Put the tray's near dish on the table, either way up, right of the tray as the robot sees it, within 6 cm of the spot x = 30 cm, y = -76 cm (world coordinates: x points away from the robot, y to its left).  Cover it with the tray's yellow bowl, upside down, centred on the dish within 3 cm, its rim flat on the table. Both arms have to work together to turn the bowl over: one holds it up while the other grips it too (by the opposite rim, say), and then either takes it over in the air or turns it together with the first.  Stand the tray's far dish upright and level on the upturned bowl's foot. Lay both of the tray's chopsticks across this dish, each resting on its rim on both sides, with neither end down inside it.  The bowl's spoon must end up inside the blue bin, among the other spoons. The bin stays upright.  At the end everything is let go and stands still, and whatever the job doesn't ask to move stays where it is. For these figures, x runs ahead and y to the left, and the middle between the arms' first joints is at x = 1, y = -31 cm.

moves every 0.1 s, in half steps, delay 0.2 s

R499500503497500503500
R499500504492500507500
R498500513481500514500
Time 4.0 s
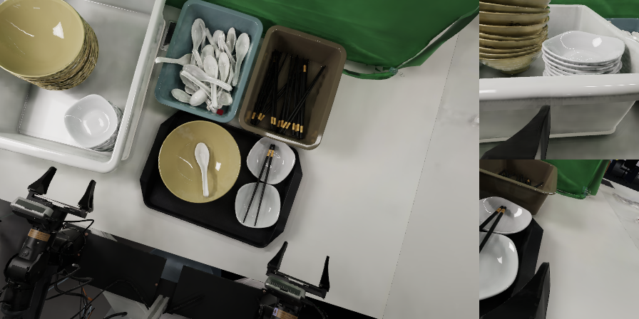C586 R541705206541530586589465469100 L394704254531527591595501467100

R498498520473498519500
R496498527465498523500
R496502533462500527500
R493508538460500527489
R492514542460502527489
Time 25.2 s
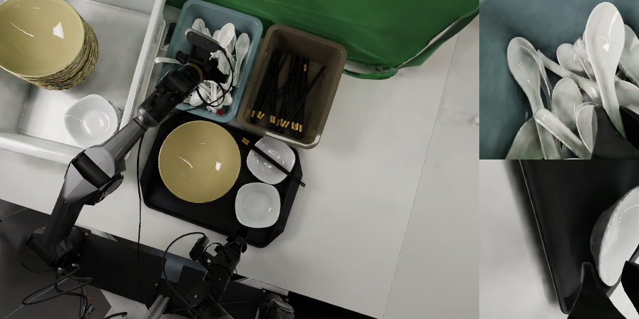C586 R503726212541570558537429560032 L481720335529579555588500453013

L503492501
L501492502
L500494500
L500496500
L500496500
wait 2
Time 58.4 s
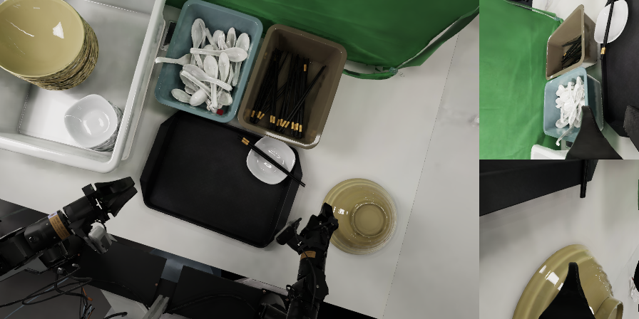C586 R555717227533566567536425556051 L444673248578539550485588455033

R462490539500506500500
R459496536499506498494
R447500538499506498494
R434500544499504496500
R454498533
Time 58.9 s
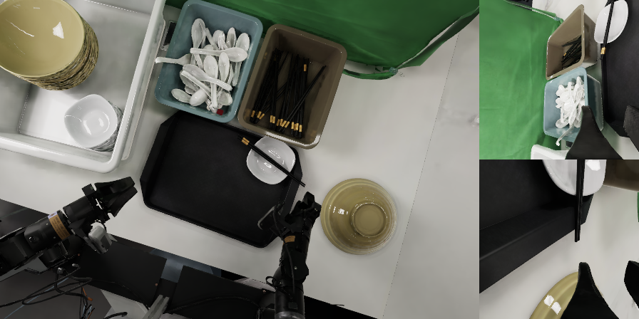C586 R544717236533568566540427555036 L444673248578539550485588455033

R452504528499506496500
R443512526497508497500
R429518529497508497500
R452512519499508498500
R456514514499508496500
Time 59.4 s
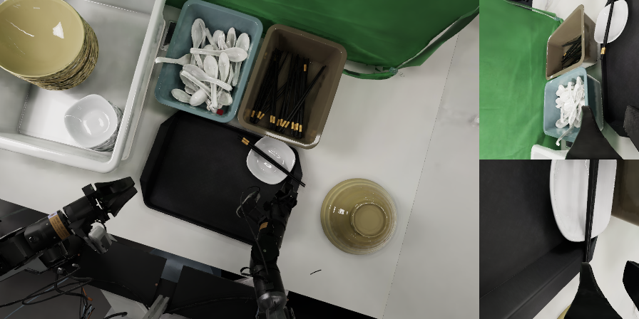C586 R531719242534569564540428557034 L444673248578539550485588455033

R459514511499508496500
R457516509499508496500
R463512508501506496500
R470510505501506496500
R478504505501504496500
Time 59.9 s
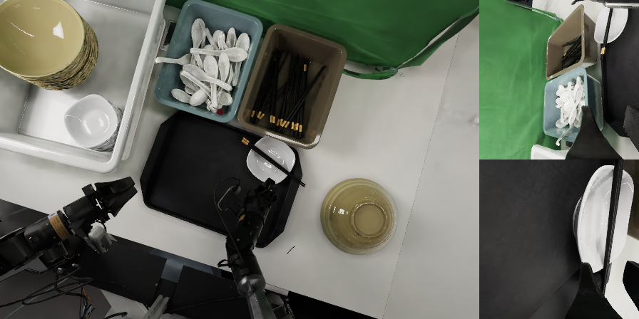C586 R520723244537570561542429557034 L444673248578539550485588455033

R483504505
R487502504
R487502504501504496500
R487502504501504496500
R485502505501504496500
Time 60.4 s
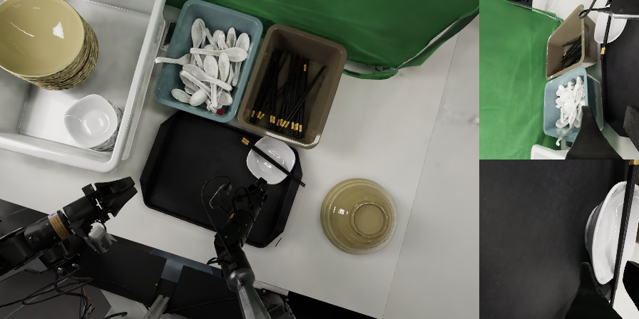C586 R515725244538571560542429557034 L444673248578539550485588455033

R489500504
R495498504
R499496503
R501494504
R501494504
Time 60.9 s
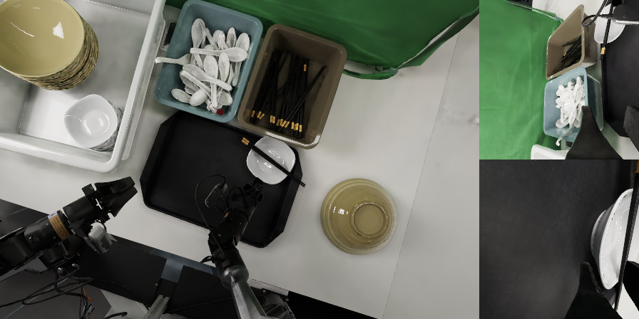C586 R513727244539571559543429557034 L444673248578539550485588455033

R501494504
R501496502
hold
hold
hold
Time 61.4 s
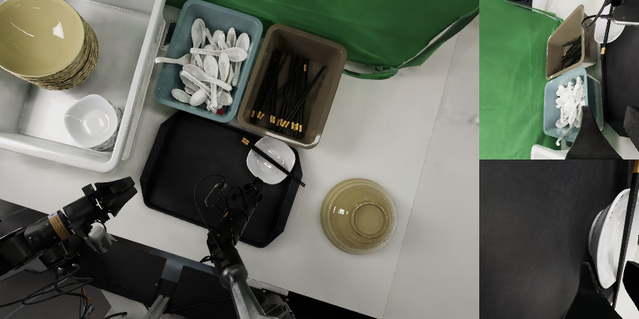C586 R513726245541570559542429556034 L444673248578539550485588455033

hold
R504504505
R505510509
R510520520502500499495
R513528529504498499495
R515532535504496499493
R513532534503496501493
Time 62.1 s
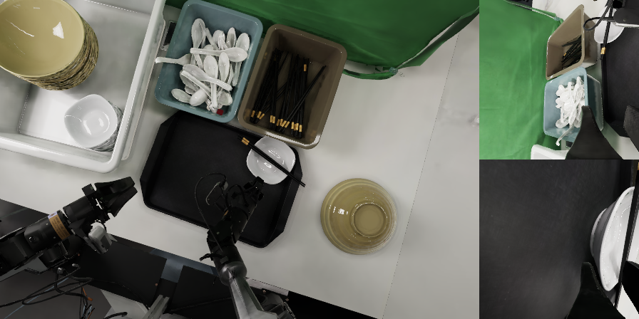C586 R514728246542569558542428555031 L444673248578539550485588455033

R508524527501496502493
R504518520501496504493
R502512512501496502493
R498506507501498502493
R497504505499498503493
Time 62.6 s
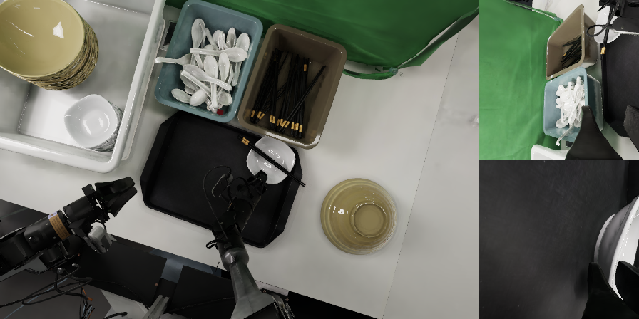C586 R517733251543568560541427554019 L444673248578539550485588455033

R497502503499498503494
R498502501499498503495
R500504500499498503495
R500504500498498501495
hold
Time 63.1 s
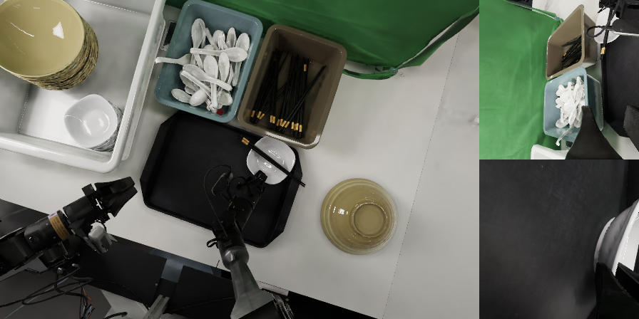C586 R517734252542568560541427554006 L444673248578539550485588455033

hold
hold
R499502498500498500506
hold
R498496494
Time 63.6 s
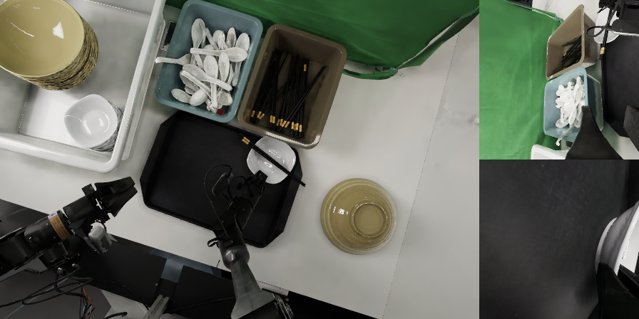C586 R517734252542568560541427554004 L444673248578539550485588455033

R496490489
R493476477
R490460468
R499448456500504500500
R511442448501508497500
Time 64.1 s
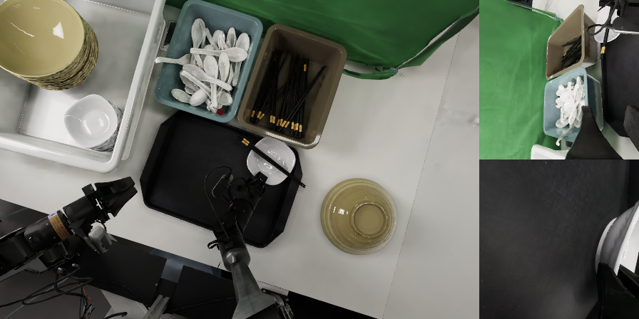C586 R517733250541569560541428555004 L444673248578539550485588455033

R536442440501514496500
R551448436501520496500
R553456443501520496500
R561460447501520496500
R570460450499522496500
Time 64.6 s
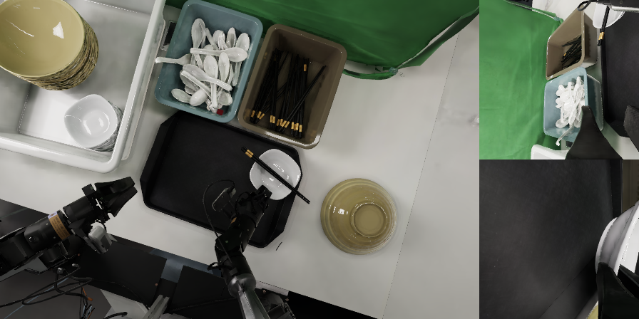C586 R519723240543570558545428553004 L444673248578539550485588455033

R571460452499522496500
R579462458499524496500
R585464465499524496500
R585466469499522496500
R585468471499522496500
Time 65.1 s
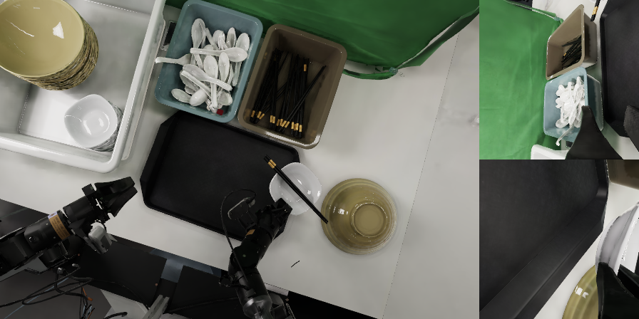C586 R531716232550570552552428546004 L444673248578539550485588455033

R586470473499524496500
R583470476499522496500
R579472473499522498500
R578470473502520499500
R572470475503520501500
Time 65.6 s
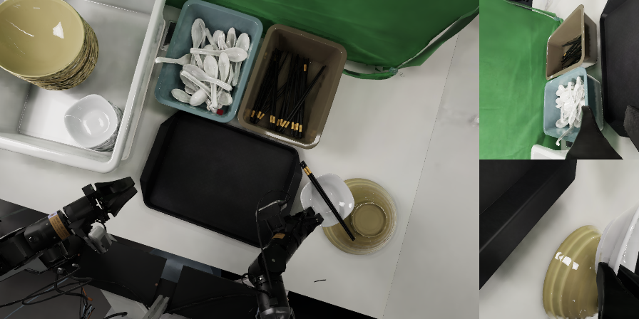C586 R549711226559569541558428538004 L444673248578539550485588455033

R572474475503520501500
R572480475504520501500
R570484476504518501500
R544484488504510501500
R536490493504508501500
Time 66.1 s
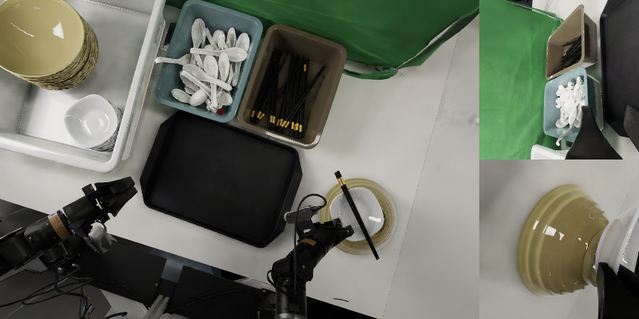C586 R565709219565570530563428530004 L444673248578539550485588455033

R534496495504508501500
R537498497504510501500
R531500499504506499500
R522504504
R514506506
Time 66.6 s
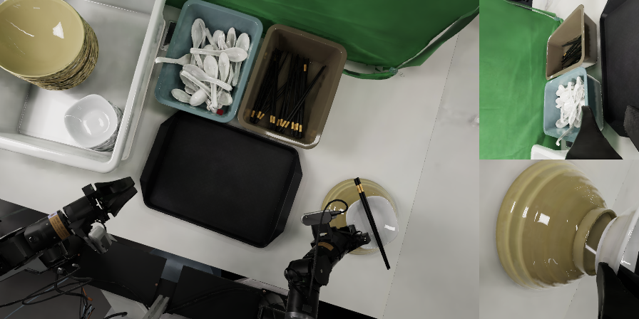C586 R572709216567570525566429524004 L444673248578539550485588455033

R508512506501500497500
R505514503
R504510501
R503510501
R501512502
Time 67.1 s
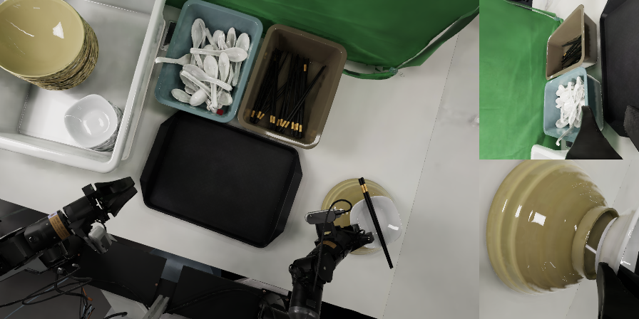C586 R575711216568569525566428523004 L444673248578539550485588455033

R501508502
R501504502
hold
hold
hold
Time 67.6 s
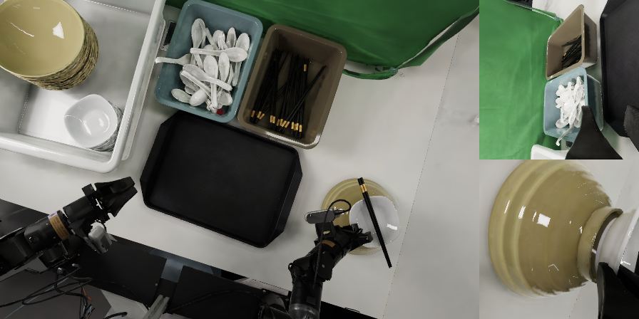C586 R575713216568569525565428522004 L444673248578539550485588455033

R500498500500502500514
R500498500500502500514
R500500500500500500509
hold
hold
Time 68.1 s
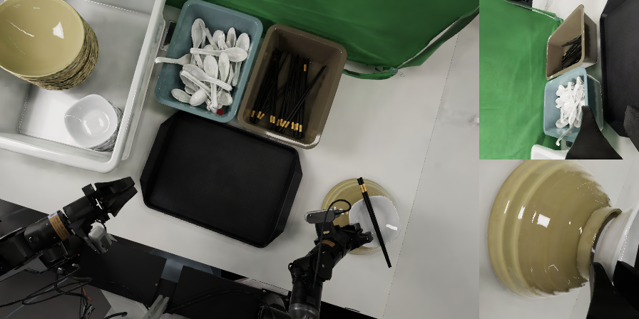C586 R575713216568569525565428522017 L444673248578539550485588455033

hold
R496494499
R491490497
R481478493502500499510
R473464488502502499510
R472448479508502498515
R474434477514502498511
R481422474525502494516
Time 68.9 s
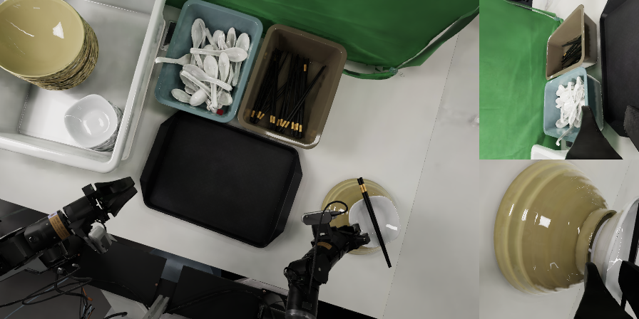C586 R572710216568569527565427521029 L444673248578539550485588455033

R487414473533500492511
R491430478529500493508
R493452479522500495500
R495480485508500499500
R496496489
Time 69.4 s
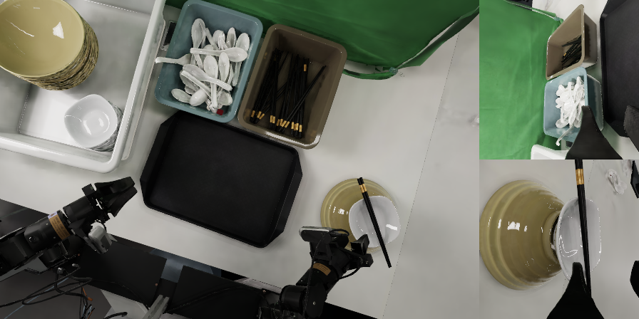C586 R569694213571558539561421506049 L444673248578539550485588455033

R498502492
R498504492
R499502492
R499502492
R498502494
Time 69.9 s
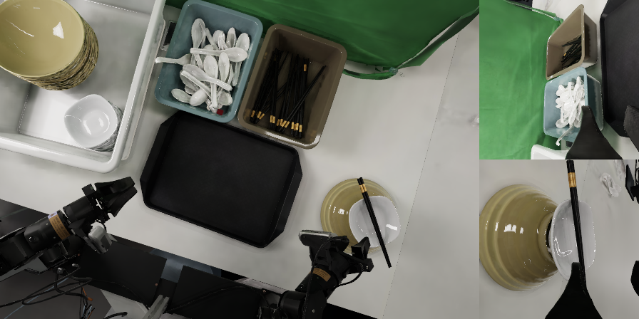C586 R569693212571557541561421504050 L444673248578539550485588455033

R501502496
R501502496
hold
hold
hold
